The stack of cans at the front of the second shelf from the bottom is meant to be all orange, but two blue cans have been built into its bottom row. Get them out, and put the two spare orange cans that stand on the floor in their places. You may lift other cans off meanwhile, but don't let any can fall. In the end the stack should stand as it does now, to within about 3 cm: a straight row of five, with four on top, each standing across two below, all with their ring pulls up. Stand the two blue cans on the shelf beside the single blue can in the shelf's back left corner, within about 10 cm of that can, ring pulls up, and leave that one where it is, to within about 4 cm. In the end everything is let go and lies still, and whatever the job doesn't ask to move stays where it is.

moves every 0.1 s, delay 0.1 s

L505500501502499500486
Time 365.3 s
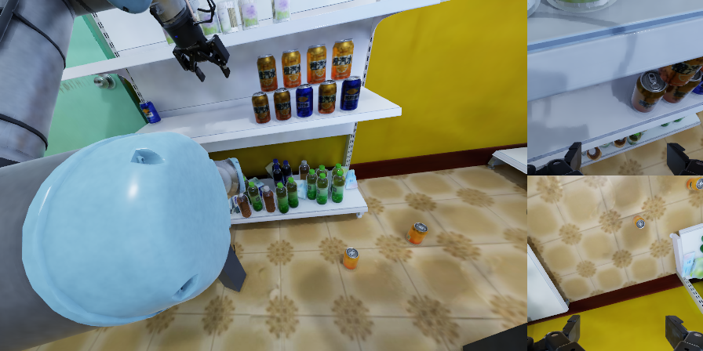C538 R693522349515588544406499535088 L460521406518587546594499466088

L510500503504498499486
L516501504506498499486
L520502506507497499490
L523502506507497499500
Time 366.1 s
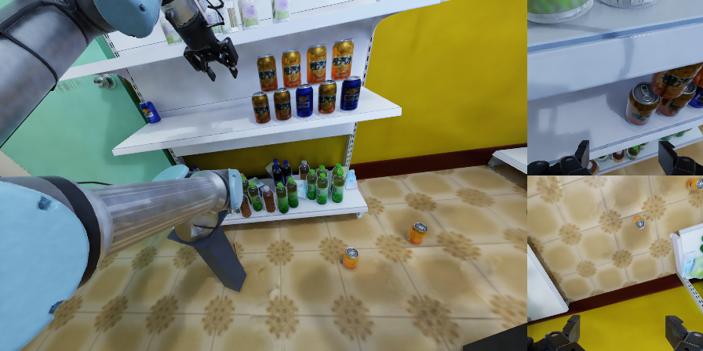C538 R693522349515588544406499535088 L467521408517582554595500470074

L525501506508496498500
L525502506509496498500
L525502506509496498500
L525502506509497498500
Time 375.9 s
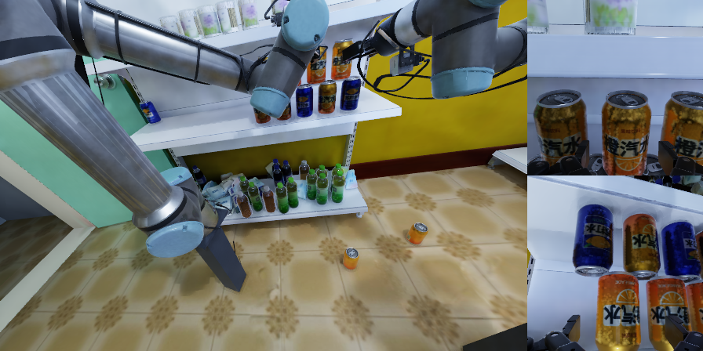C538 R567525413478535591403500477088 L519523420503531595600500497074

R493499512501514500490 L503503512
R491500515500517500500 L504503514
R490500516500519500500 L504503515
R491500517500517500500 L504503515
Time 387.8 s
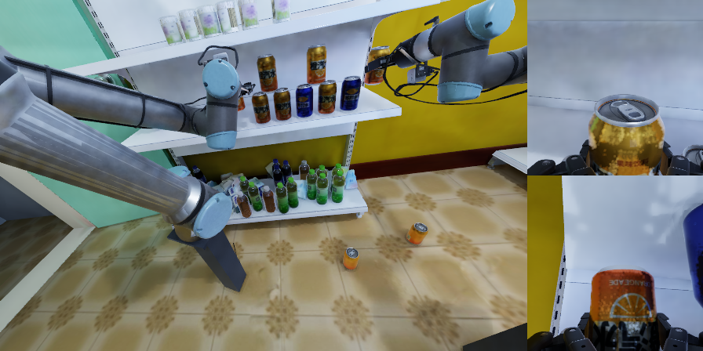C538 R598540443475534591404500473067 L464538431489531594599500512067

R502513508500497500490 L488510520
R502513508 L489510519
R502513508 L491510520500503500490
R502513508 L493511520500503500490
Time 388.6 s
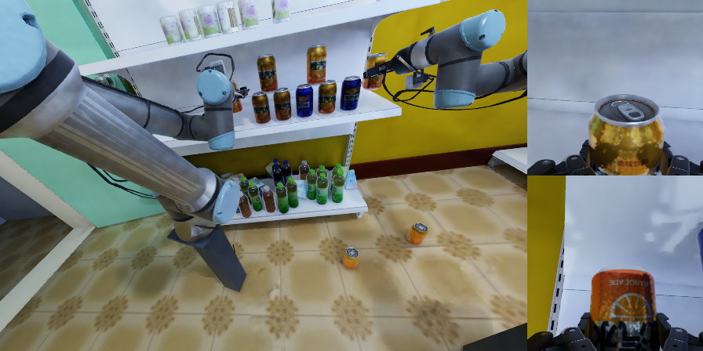C538 R599546447472534590405500470067 L460543441493531595600500507067

R501512509500498500490 L497512521500504500490
R501512509 L498513521500505500490
R501513509 L499513521499505501490
R501513509 L500513521499505501490
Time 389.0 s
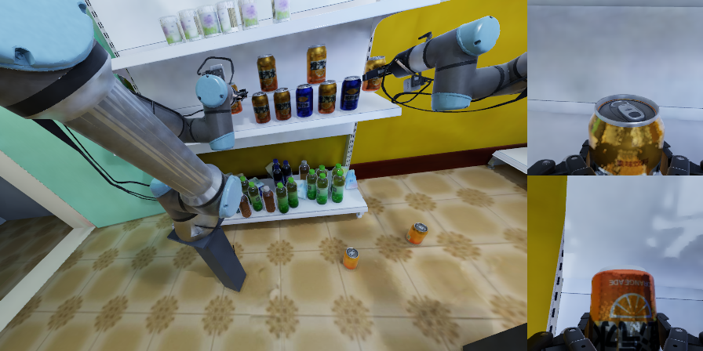C538 R599548449471534589405500469067 L459545446497531595600499504067

R500513509 L500513521499505501490
R500512509 L501513521500505500490
R500512508 L501513520500505500490
R500511508 L501512518500504500490
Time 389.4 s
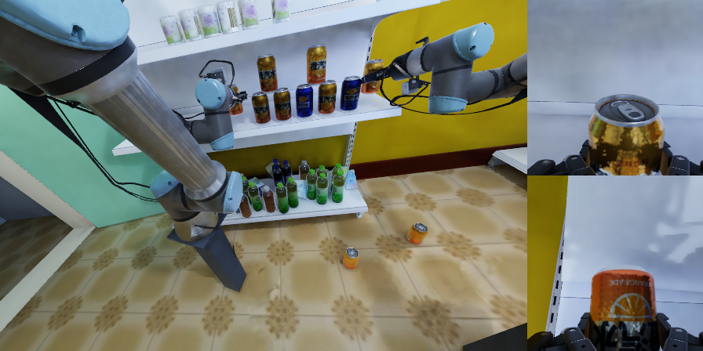C538 R599551451470534589405500469067 L459548452500531595600500500067

R500510507 L500511516500504500490
R500509506 L500510514
R500508506 L500509513
R500508505 L500509512
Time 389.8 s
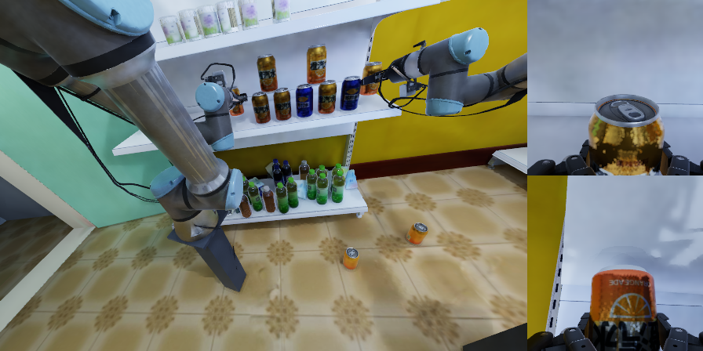C538 R599553452470534589405500469067 L459550456503531595600500496067

R500507505 L501508511
R499507504 L501507510
R499506504 L501506509
R499506504 L501505508500501500490
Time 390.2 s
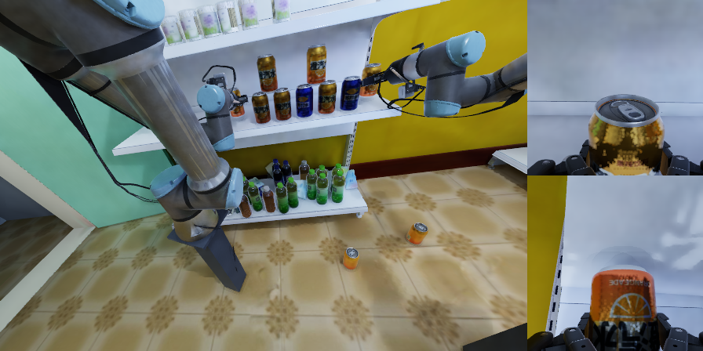C538 R599555454470534589405500469067 L460552458504531595600500496067

R499506503 L500505507
R499505503 L500504507
R499505503 L500504506
R499504502 L500504506
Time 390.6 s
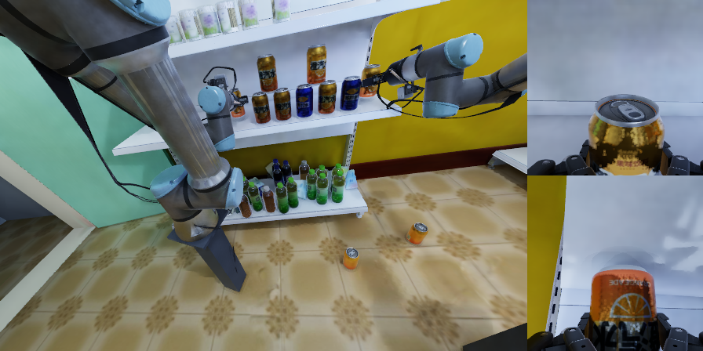C538 R599555454470534589405500469067 L460553460505531595600500495067

R499504502 L501504505
R499504502 L501503505
R499504502 L501503504500501500490
R499504502 L501503504
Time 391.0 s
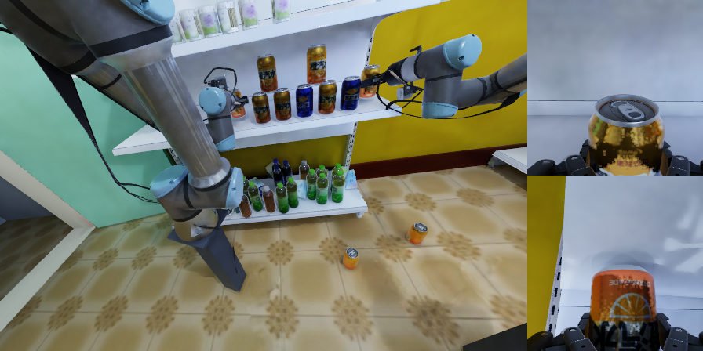C538 R599556455470534589405500468067 L460554461505531595600500495067

R500504502 L500503504
R500504502 L500503504
R500504501 L500503504
R499503501 L500503504
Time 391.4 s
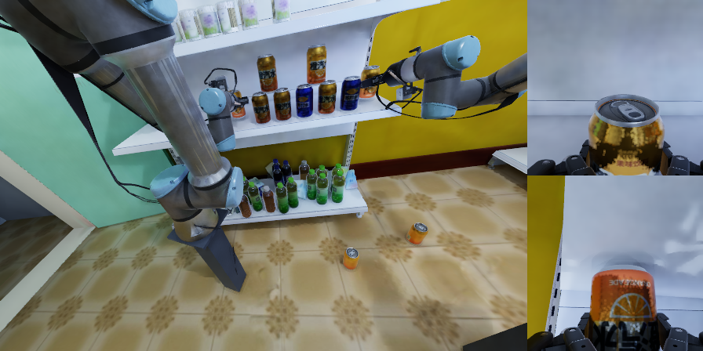C538 R599557455470534589405500468067 L460555462505531595600500494067

R499503501 L500503504
R499503502 L500502504
R499504502 L501502503
R499503501 L501502503
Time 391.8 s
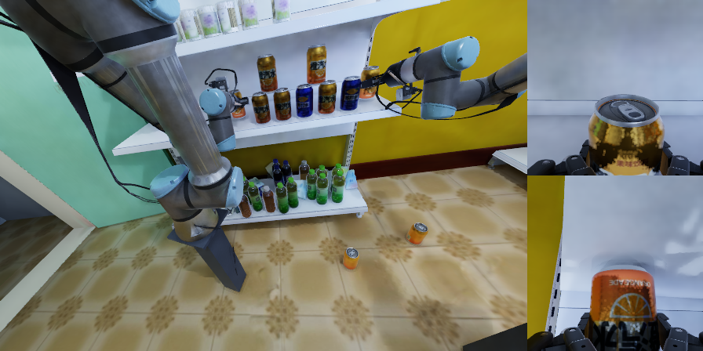C538 R599557456470534589405500468067 L460555463505531595600500494067

R500502501 L501502502
hold
hold
hold
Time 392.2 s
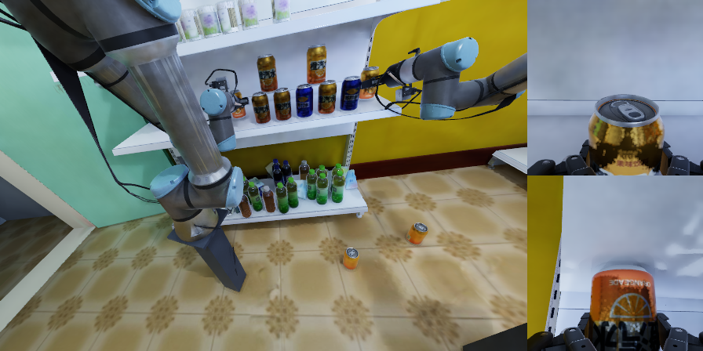C538 R599557456470534589405500468067 L460555464505531595600500494067

hold
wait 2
R500500500500500500514 L500500500500501500514
R500500500500500500507 L500499500500501500507
R500500500500500500507 L500499500500501500507
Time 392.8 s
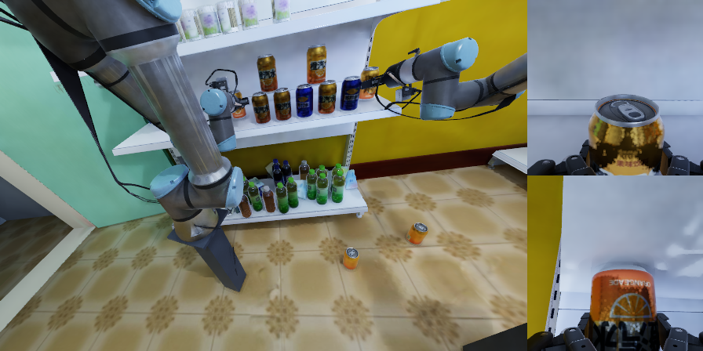C538 R599558456470534589405500468067 L460556464506531595600500494067

R500500500500500500507 L499499499500500500507
R502495493500500500505 L499496492
R504491486 L499492484
R508483474 L498484473
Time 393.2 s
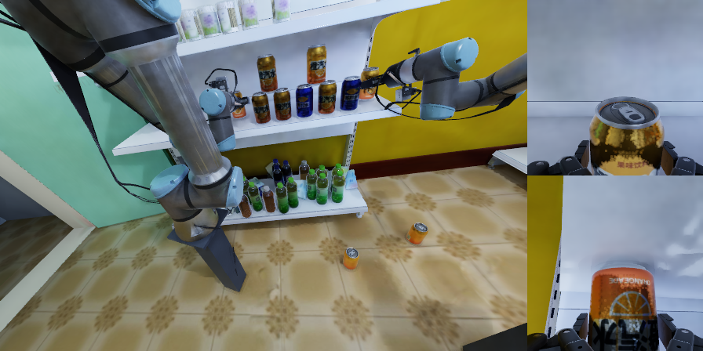C538 R599557456470534589405500468074 L460555463506530595600500493074

R512477465 L498478464
R511478465 L498480467
R510480468 L499483472
R508484472 L499488478
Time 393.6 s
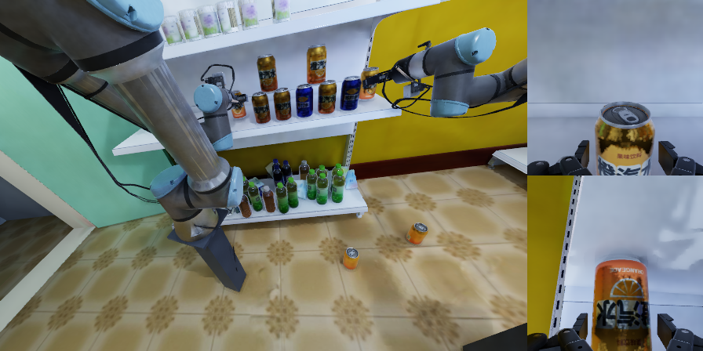C538 R602553449470534589405500468074 L459550456506531595600500494074

R507487475500501500500 L500491483
R505490476500502500500 L500493485499499500500
R504492476499503500500 L501494486
R503493475499504500500 L501495487499497500500
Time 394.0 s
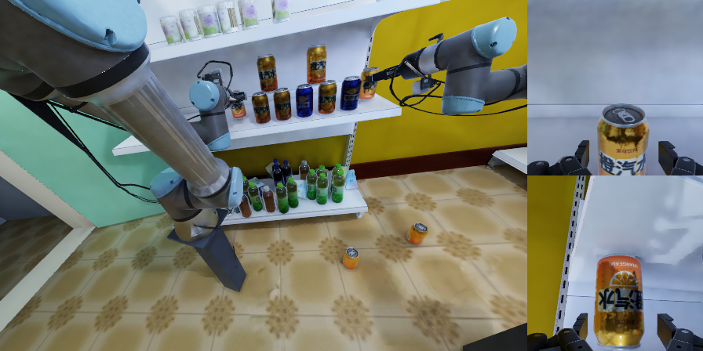C538 R603549443471534590405500469074 L459548452506531595600500494074

R503494475499505500500 L501496487
R502495475500505500500 L502496487500497500500
R501495475500505500500 L502495487500497500500
R501495475500505500500 L502494487500497500500
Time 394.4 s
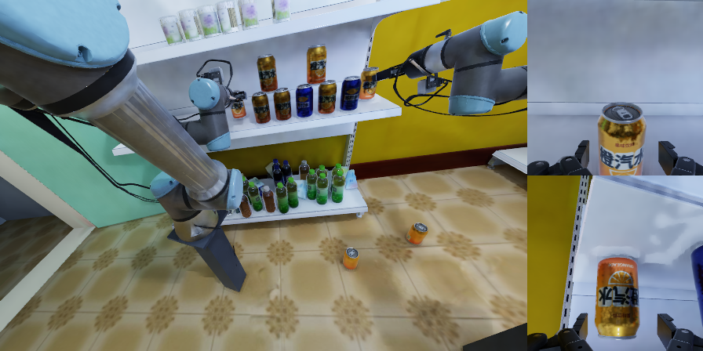C538 R604548437474534590404500473074 L459547448504531595600500496074

R501495475500504500500 L502494487500497500500
R500495475500504500500 L502494487500497500500
R500495475500505500500 L502495487500496500500
R499495475500505500500 L502495487500496500500
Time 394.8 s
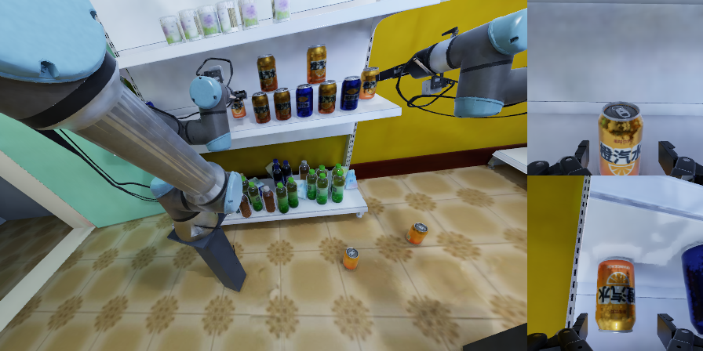C538 R604546431478534591403500476074 L460545445502531595600500498074

R498496475500505500500 L502495487500496499500
R496496475500505500500 L503495487500496499500
R494496476500506500500 L503495487500496499500
R491496477500506500500 L503496487500496500500
